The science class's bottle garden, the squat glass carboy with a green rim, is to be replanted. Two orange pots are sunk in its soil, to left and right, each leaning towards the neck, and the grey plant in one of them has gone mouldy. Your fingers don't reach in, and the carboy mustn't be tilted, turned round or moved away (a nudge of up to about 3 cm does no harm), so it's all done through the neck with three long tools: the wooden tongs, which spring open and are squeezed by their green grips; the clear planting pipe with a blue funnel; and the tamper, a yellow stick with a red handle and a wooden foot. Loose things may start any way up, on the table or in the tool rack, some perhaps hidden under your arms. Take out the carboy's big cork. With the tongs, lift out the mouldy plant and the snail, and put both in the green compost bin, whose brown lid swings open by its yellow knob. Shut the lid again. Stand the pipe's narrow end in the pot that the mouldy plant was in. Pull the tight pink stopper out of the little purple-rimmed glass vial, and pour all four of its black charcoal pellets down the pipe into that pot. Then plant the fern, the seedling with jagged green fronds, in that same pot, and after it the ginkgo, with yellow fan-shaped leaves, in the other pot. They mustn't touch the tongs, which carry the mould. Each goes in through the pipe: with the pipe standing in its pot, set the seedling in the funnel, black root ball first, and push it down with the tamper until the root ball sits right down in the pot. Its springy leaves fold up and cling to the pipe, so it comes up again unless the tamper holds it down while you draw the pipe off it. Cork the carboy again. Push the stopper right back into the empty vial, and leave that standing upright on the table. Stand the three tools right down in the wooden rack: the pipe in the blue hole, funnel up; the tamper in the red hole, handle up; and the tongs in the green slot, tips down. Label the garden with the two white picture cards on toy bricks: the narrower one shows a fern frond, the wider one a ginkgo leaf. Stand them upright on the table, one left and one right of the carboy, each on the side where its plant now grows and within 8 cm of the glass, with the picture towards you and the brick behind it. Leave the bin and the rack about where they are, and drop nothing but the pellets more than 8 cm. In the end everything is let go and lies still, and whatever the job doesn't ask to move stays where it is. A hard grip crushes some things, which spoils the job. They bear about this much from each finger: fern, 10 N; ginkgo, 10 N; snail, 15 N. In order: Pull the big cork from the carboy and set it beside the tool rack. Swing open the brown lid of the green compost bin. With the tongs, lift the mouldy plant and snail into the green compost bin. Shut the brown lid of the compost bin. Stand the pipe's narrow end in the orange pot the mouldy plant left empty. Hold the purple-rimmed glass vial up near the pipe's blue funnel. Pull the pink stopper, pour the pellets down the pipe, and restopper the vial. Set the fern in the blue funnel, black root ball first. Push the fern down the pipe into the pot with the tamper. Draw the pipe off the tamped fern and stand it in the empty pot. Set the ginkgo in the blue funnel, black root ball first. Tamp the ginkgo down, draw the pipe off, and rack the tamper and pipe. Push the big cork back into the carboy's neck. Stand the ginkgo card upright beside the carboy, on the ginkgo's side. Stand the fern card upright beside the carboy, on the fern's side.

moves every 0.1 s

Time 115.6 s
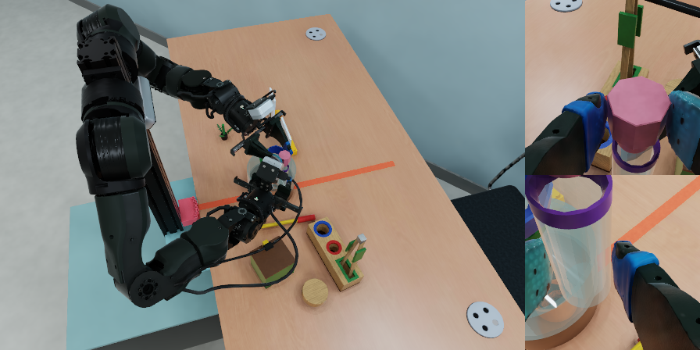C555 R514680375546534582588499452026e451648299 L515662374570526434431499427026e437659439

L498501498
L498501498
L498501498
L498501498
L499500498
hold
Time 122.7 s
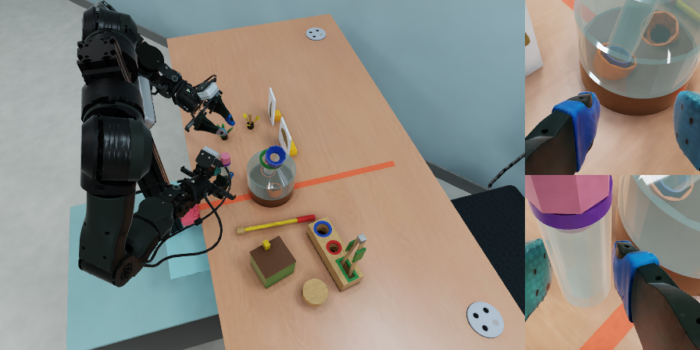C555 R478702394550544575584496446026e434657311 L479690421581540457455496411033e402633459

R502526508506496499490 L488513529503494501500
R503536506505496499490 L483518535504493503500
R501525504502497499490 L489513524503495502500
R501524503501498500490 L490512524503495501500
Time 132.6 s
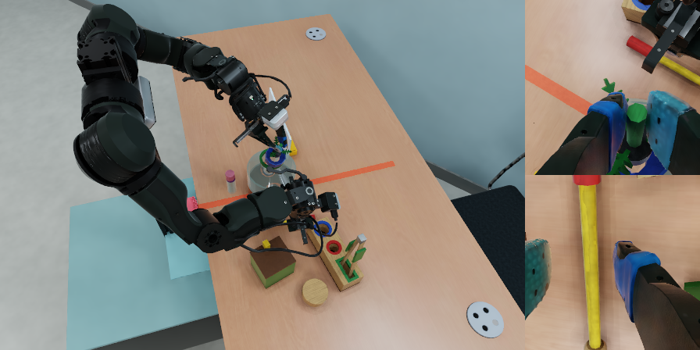C555 R523714365502596528519527406027e475655327 L513667385557574464430520431008e454647443

Le502496503
hold
hold
hold
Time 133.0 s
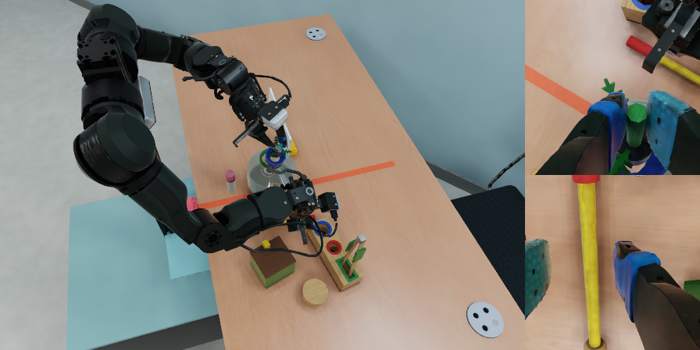C555 R523714365501596528519527406027e475655327 L513667385556575465430520431008e454646444

hold
hold
hold
L499507503
L499515506499500499500
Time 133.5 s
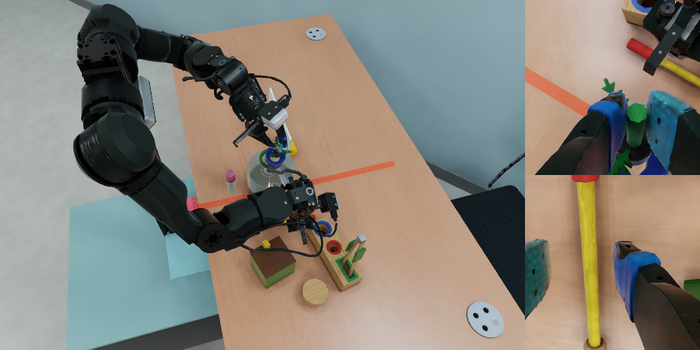C555 R523714365501596528519527406027e475655327 L513668385558573464431520431008e454646445

L498520508
L496520507500500500500
L497512504
L497510503
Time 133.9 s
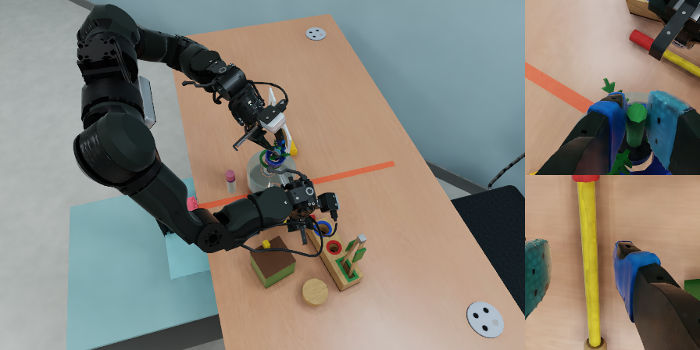C555 R523714365501596528519527406027e475655327 L513674388558572463431520430008e450648446

L498509503
L498511504
L498510504
L498510503
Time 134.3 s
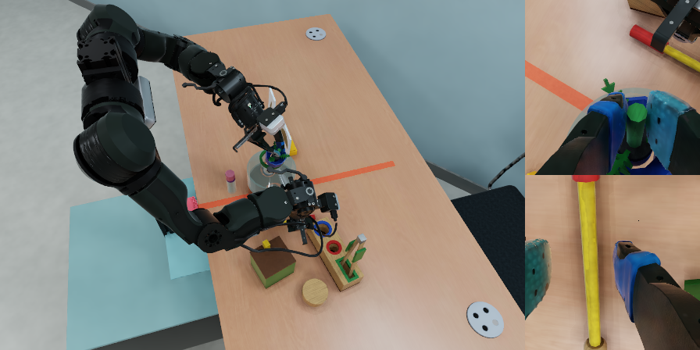C555 R523714365501596528519527406027e475655327 L513676389559572463431520430008e448648447

L498509503
L498508503
L498505502500501501517
L498504502501500501517
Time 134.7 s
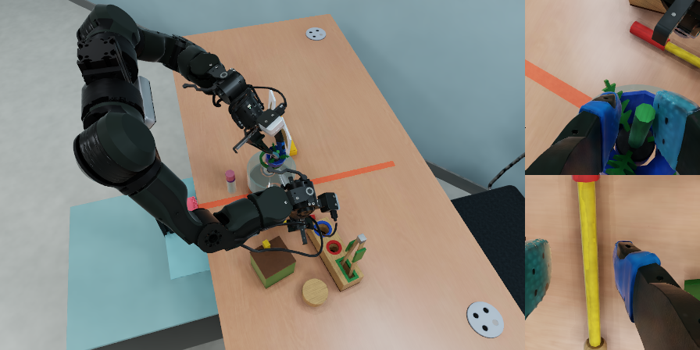C555 R523714365501596528519527406027e475655327 L512678389558572463431521431014e447649447

L499503501500500501510
L499502500
L499502500
hold
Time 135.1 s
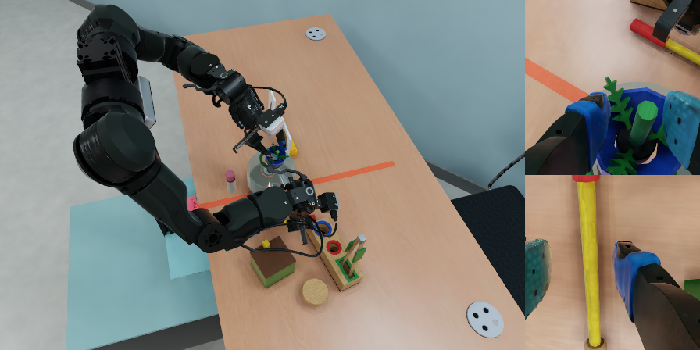C555 R523714365501596528519527406027e475655327 L512678389558573463431520431024e447649447

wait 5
R500510503500500500495 L492488505
R500520506500500500495 L485476509
R498521506 L486473507
R498521505 L492482504498501497500
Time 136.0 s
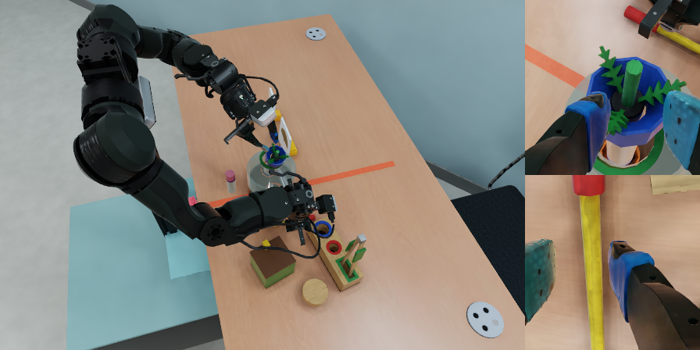C555 R523720368500596529519528406022e476656331 L507673392557574463430519431024e444647451

R501521504 L496490503497502496500
R499520504 L498495504497501497500
R499516502 L495500505494503496500
R500512502 L494502506492505494500
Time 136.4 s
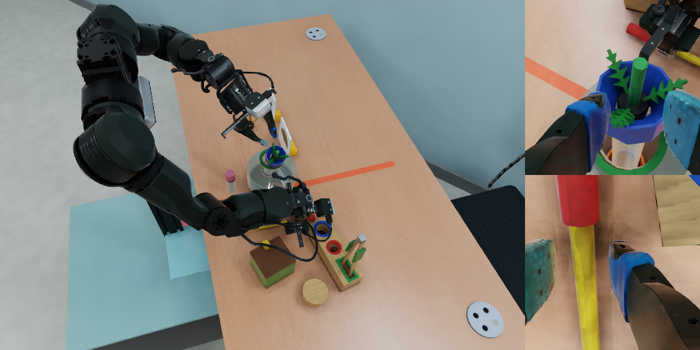C555 R522727369500596529518528406022e477655336 L506671394560567456429520432024e440645454

R501508501 L494504507494503496500
R501504500500499500478 L496503505494503496540
R499502499500499500478 L498503504494503496540
R499501499500500500490 L498506507495503496535
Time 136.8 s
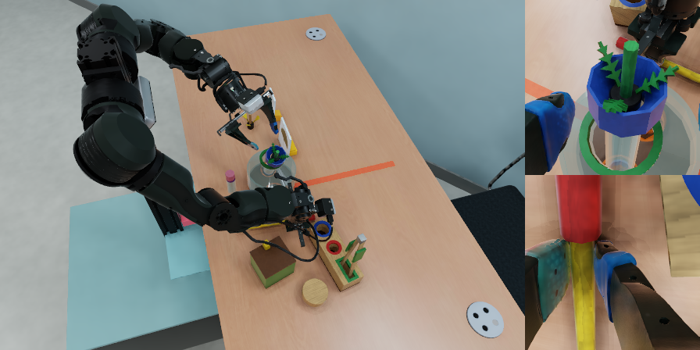C555 R523728370500595530519529406010e479654338 L504672395561560448427517434056e433644457

R499501498499500500491 L498505506494503496516
R500501498499500500491 L498506507494502496506
L499504505497501498500
L500502503
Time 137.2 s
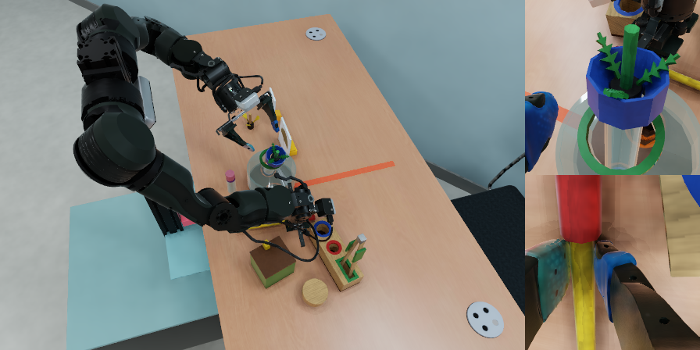C555 R523728370500596530519529406010e478655337 L504675397562553442425516436072e429644458

hold
L501498500
L501498500
L501498500
hold
R500486495 L505506497
R500472491 L509514494
R502474494 L508513494
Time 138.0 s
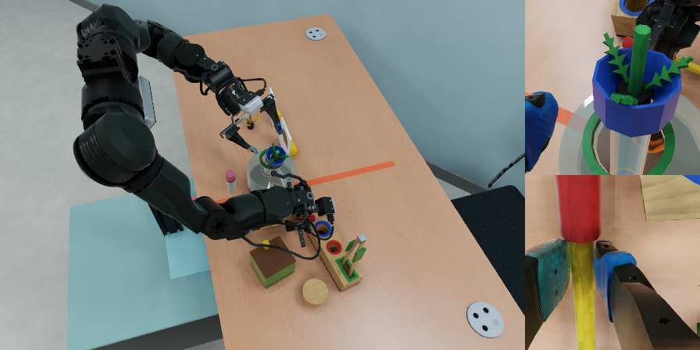C555 R523723367500596526520526406010e477655333 L506677396562553442426517435072e431645457

R503471499503500498491 L505512494
R500466500 L506512493
R502461498 L507514492
R503460498503501498491 L508514493
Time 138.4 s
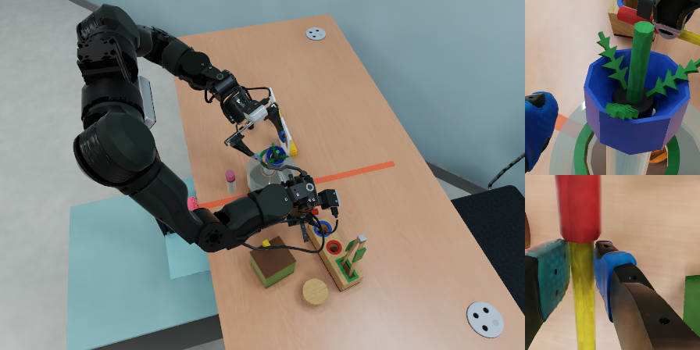C555 R523710365501596527520527406010e476655326 L508682394562553442426516435072e433648454

R502460500504500498491 L508513494
R502459500504500497491 L508512493
R502471501503500498491 L505509495
R501470503506499494491e501489480 L502504497500500500460
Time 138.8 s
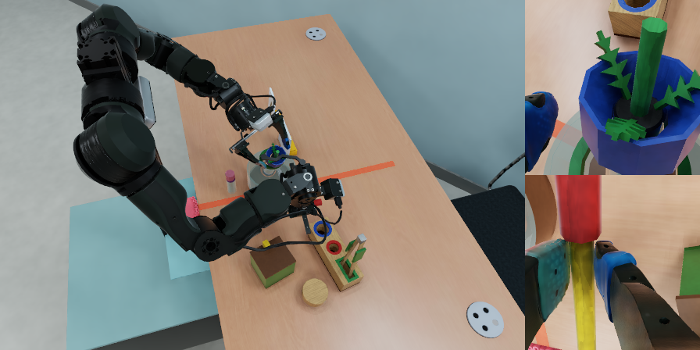C555 R523698365504595531521530407010e476653321 L511686393562553442426516435065e435650452

R499465504509499492491e498488473 L500501498500500500460
R499462500507498489491 L500500498500501500460
R498461504509498489491 L500500498500501500460
R497460505511498489491 L500500498500500499460
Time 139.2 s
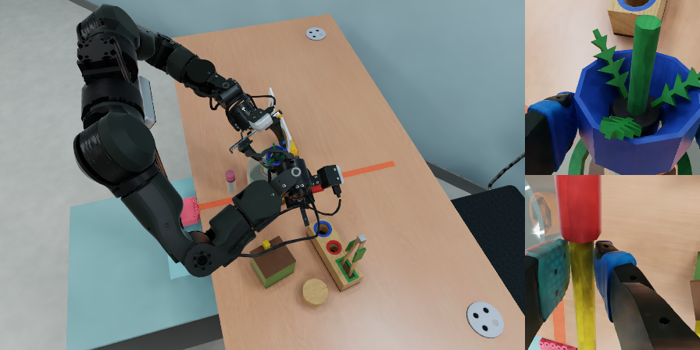C555 R523684366516590541527536411010e474649312 L511686392562553442425516435050e435650452

R499463504510498489491 L500499498500500499460
R498463504509498489491e493490482 L500500498
R497462504510498489491e493490482
R498464501508498489491
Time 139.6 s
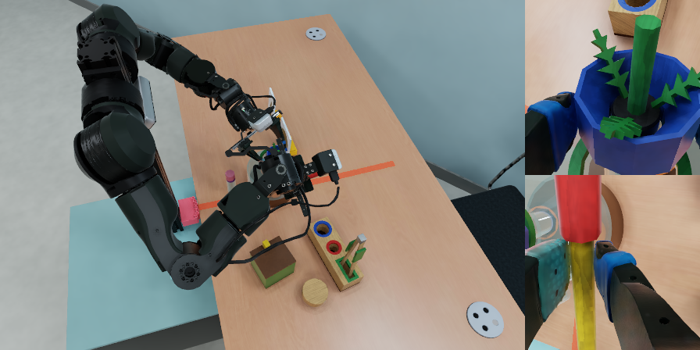C555 R523671367527582551534541416010e471647307 L511686392562553442425517435050e435650452

R497464503509498489491
R497462504510498489491
R497464503509498489491
R497463502509498489491
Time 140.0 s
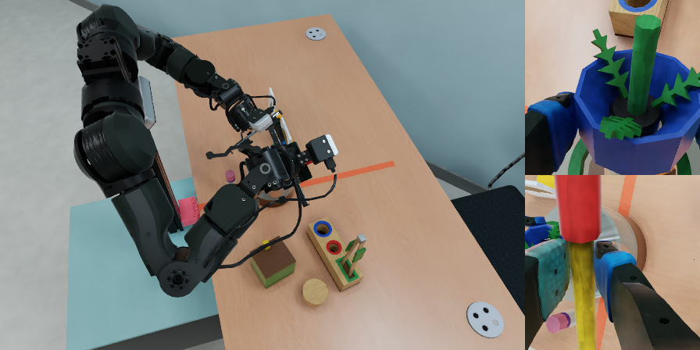C555 R522656368538569561543546422010e468646304 L511686392562553442426517435050e435650451

R496461503510498488491e492509504
R497466503509498489491e494511507
R496470505511498488491
R496470504512498486491
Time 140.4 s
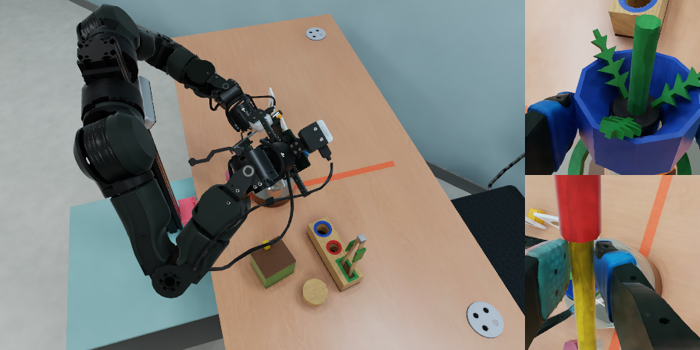C555 R522644368548554570552547428010e465649305 L511686392562553442426517435050e435650451

R494473504514497484491
R495477504514497484491e479523518
R494484503514497485491e477525524
R495485503514498485491
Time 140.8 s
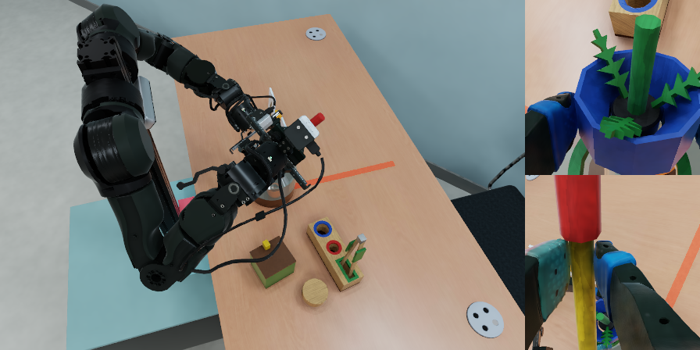C555 R520636370554528580566546440010e457657311 L511686392562553442426517435050e435650451

R495489502513498485491
R495492503513498485491
R496495502514498485491e475513522
R496497501514498486491e478511522
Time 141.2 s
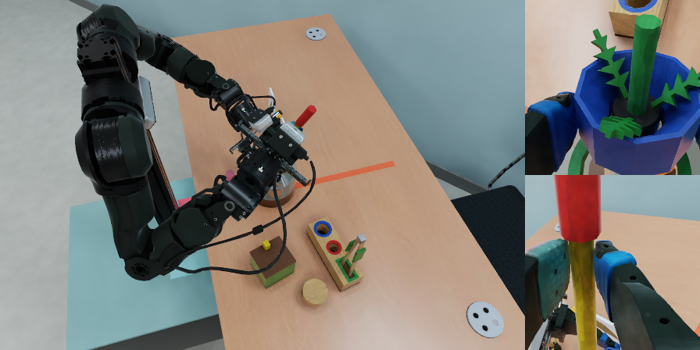C555 R519632372554504584576539449010e448661317 L511686392562553442426517435050e435650451

R497497500514499486491
R497497500513499486491
R497499501513498486491
R497500502513498486491
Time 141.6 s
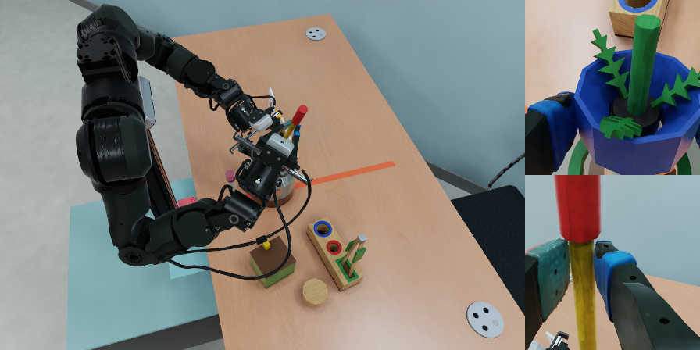C555 R517631372549474583586528458010e442664325 L511686392562553442426517435050e435650451

R498502502510499491491e497496488
R498505503506498496491
R498507503
R498508503
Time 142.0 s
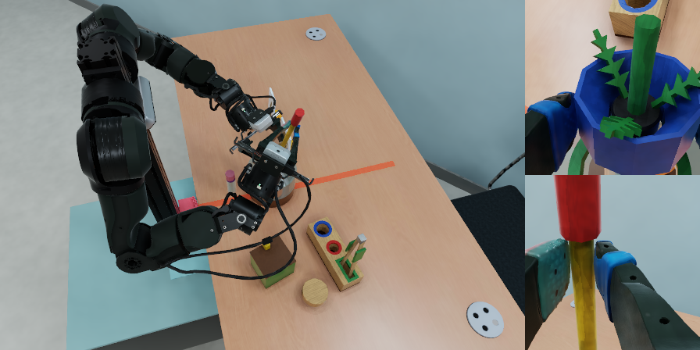C555 R517632373547465581588525460010e442663321 L511686392562553442426517435050e436650451

R498507502e499495488
R498505501e501494486
R499503500
hold
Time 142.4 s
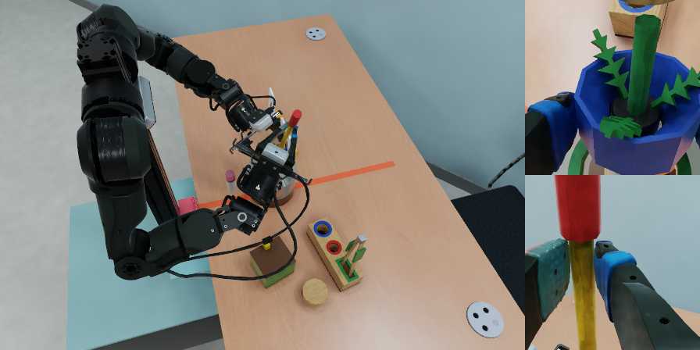C555 R516634374546465582589525461010e442662317 L511686392562553442426517435050e436650451

hold
hold
R500503500
R500505502
R499506502
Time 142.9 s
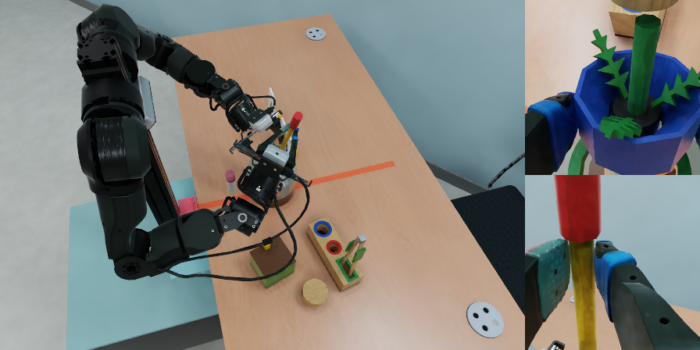C555 R517636374546465582588525460010e442661317 L511686392562553442426517435050e436650451

R498505503e502494486
R498506503e504492482
R498508503
R499504502
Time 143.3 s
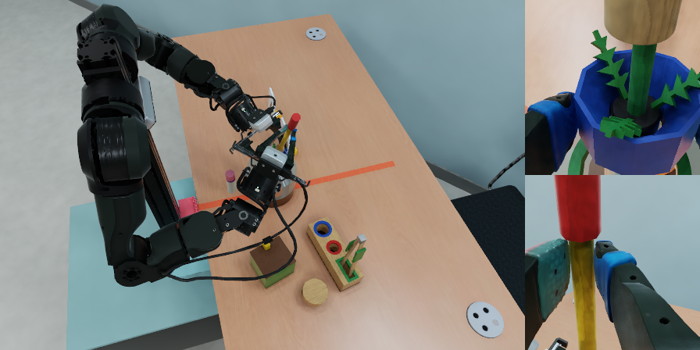C555 R516637375546464581589525461010e442660314 L511686392562553442426517435050e436650451

hold
hold
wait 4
R499506502
R499511503498500500491
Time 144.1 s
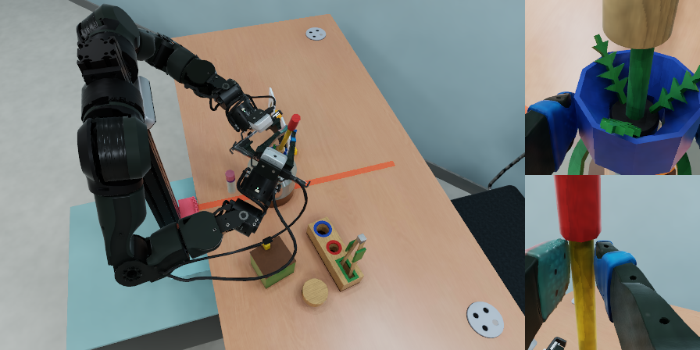C555 R516638375546464581589525461010e442660314 L511686392562553442426517435050e436650451

R499519506e502497495
R498523508e504497493
R497530511497499502491
R498528510
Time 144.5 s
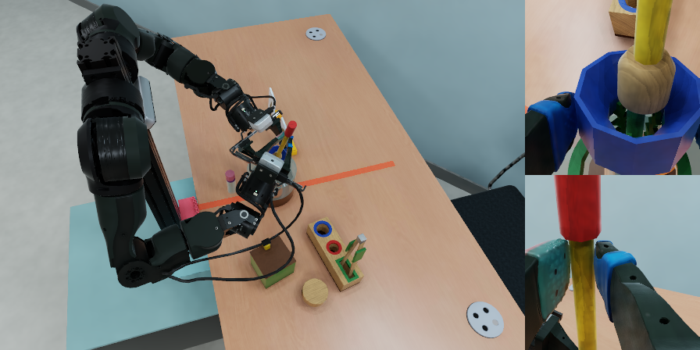C555 R515647378546466582589524460010e443660313 L511686392562553442426517435050e436650451

R498526510
R497530512e508501501
R498532512e512500499
R497530512
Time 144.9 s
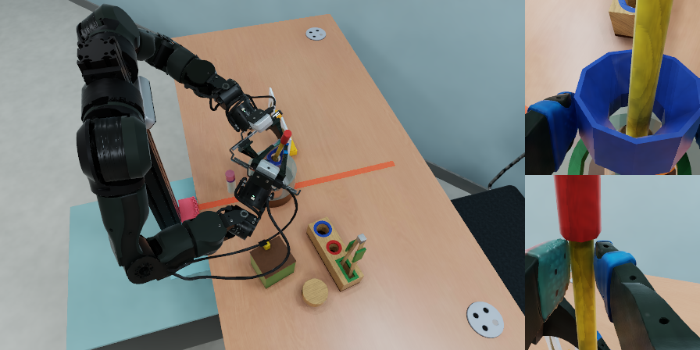C555 R513658383546465582589525461010e445661315 L511686392562553442426517435050e436650451

R499519508
R500516506
R500514505e513498497
R499515506e515497496
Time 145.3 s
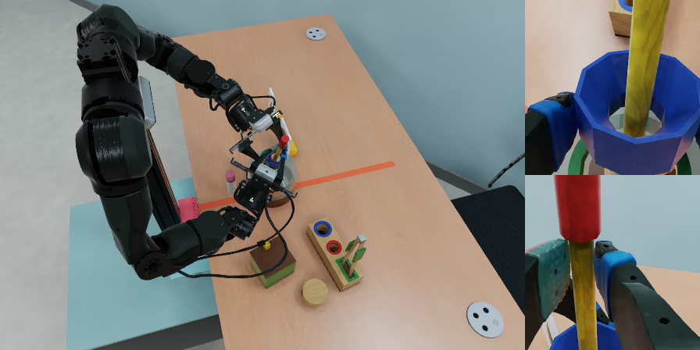C555 R513665386546466582588525461010e447661317 L511686392562553442426517435050e436650451

R499512505
R501507503
R501506502
R500506503e509498499
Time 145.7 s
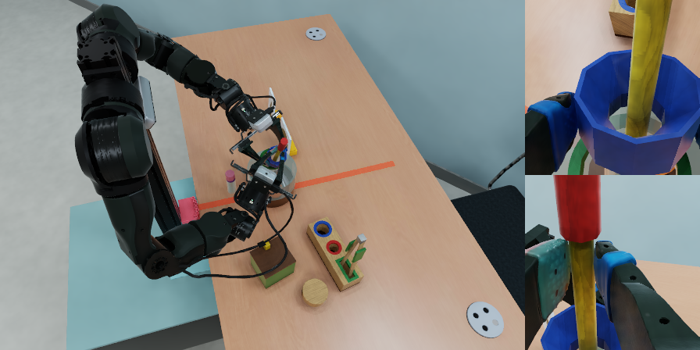C555 R512669387546466582588525461010e450661317 L511686392562553442426517435050e436650451

R500507503e510498498
R500506503
R501506502
R502503501
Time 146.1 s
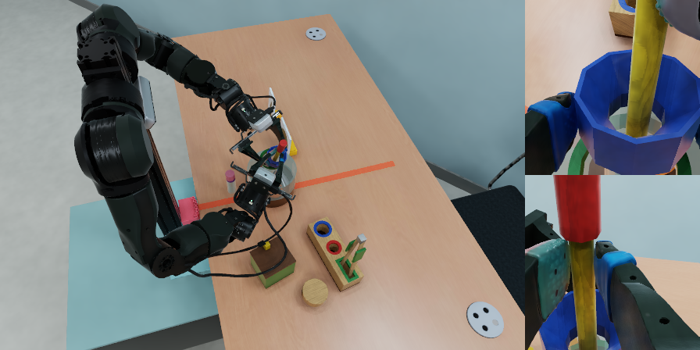C555 R512671388546466582588525461010e452661317 L511686392562553442426517435050e436650451

hold
hold
hold
R501499500500500500539
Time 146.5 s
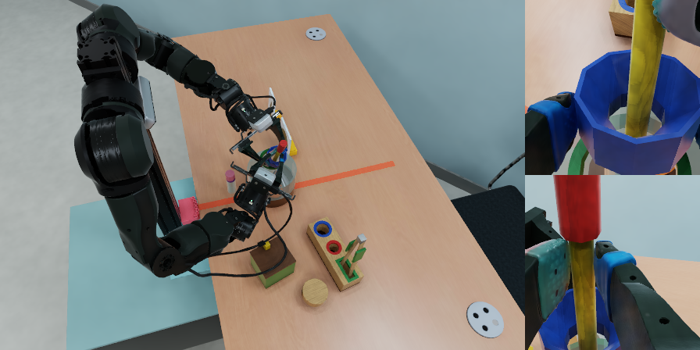C555 R512672388546466582588526461014e452661317 L511686392562553442426517435050e436650451

R501499500500500500539
R501498500501500500530
R501498500501500499511
hold
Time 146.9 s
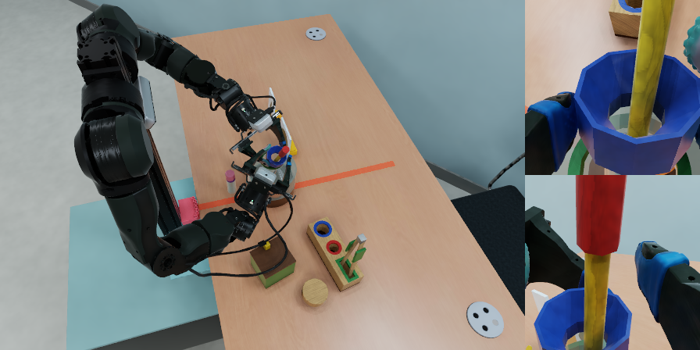C555 R512672388546466582588525461047e452661317 L511686392562553442426517435050e436650451

hold
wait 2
R500495493495500505500
R500490487489499511500
R500483481487499511500
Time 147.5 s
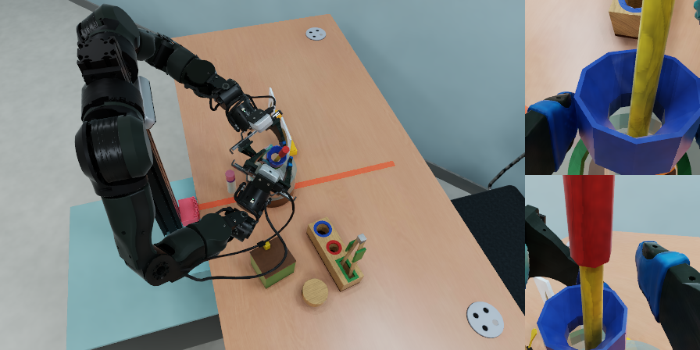C555 R513671386548477585586530459047e451659312 L511686392562553442426517435050e436650451

R498482482487499510500
R497483483487498511500
R497483483486498511500e505469468
R498483484486498511500e508466471
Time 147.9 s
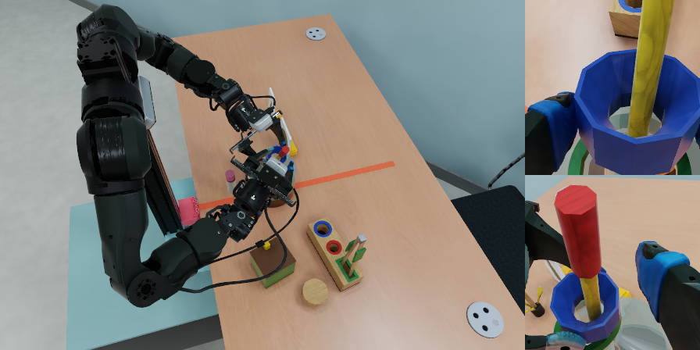C555 R513665379549502587581536454047e450649299 L511686392562553442426517435050e436650451

R498483484486498511500
R498489491492498505500
R499494498
R498500501
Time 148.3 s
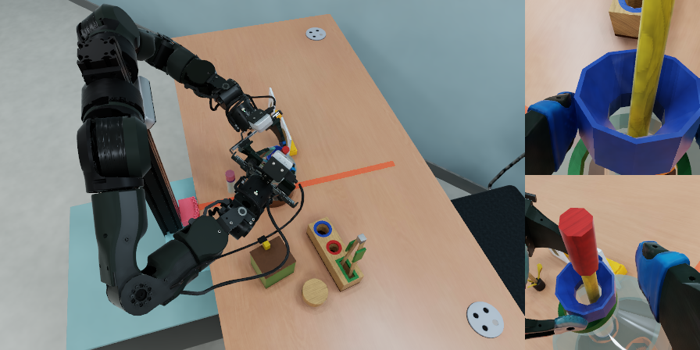C555 R513661375547516587578538451047e452640293 L511686392562553442426517435050e436650451

hold
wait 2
R502503507499500501482
R505506514499500501482
R508504518499500500489
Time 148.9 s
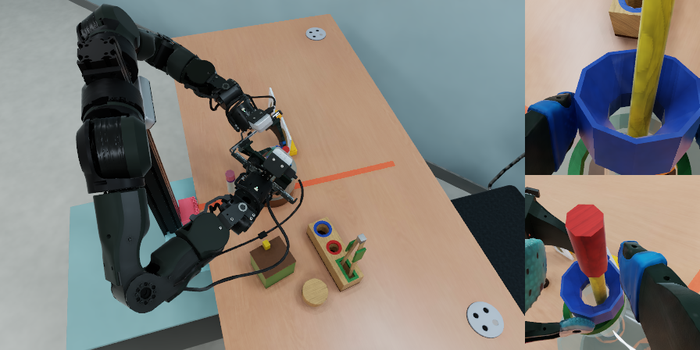C555 R513662378546518587578539451031e453643295 L511686392562553442426517435050e436650451

R509505515
R507503511
R504502505500501500470
R503501500500501500470
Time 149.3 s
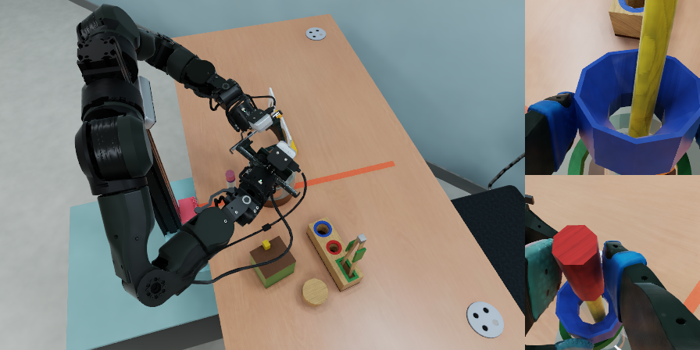C555 R515664383546519587578538450016e455647299 L511686392562553442426517435050e436650451

R502501499499500500483
R502501499499500500485
R502500499500501500485
R501500499500501500485
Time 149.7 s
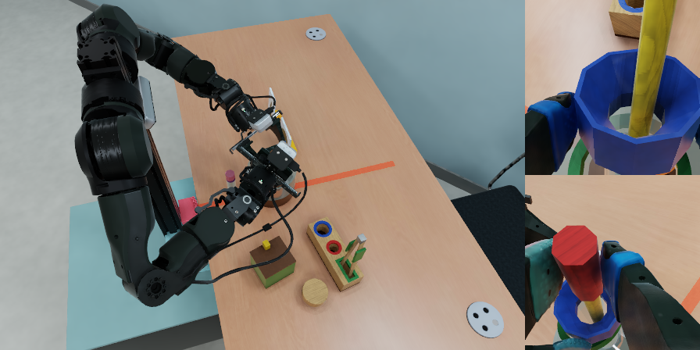C555 R515664383546519587578538450016e455647299 L511686392562553442426517435050e436650451

R499499503497500499490
R498498507495500498490
R496497509495499498490
R496497507496499498490
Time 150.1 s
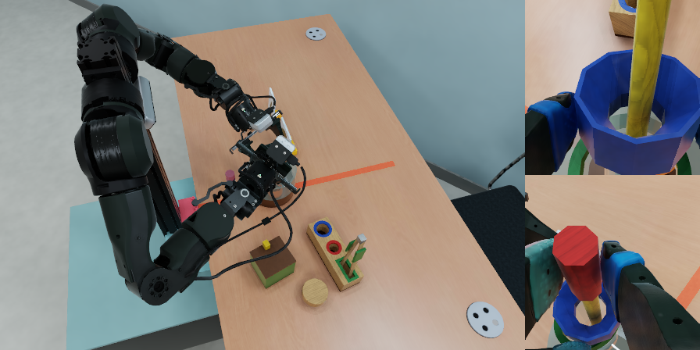C555 R515663384547523585578533448016e456647300 L511686392562553442426517435050e436650451

R497497505497499498490
R497499504
R498500503
R498501503
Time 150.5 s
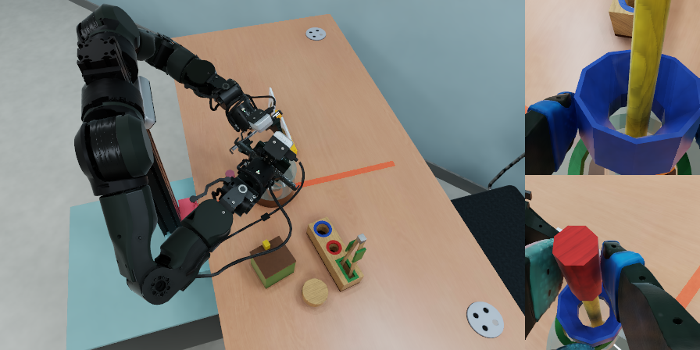C555 R514663385547524585579531448016e457648300 L511686392562553442426517435050e436650451

R498503503
R498506504
R498505503
R498505502
